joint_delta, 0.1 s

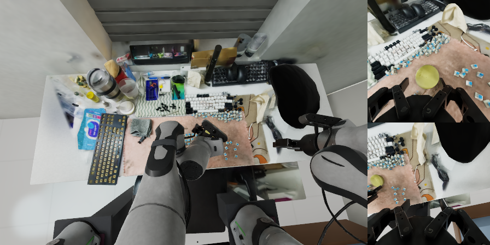R joints -12 -14 -16 -166 -8 152 -8, 309 -513 159, 0 0 -100, -24 -97 0, 88. L joints 103 -57 -154 -108 24 196 -51, 414 -231 17, 43 -39 -81, -69 -73 -2, 88. Camera 320 -65 714, 21 -5 -98, -7 -100 4

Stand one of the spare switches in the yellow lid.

R504504501496500509495460 L480579519402512523503501
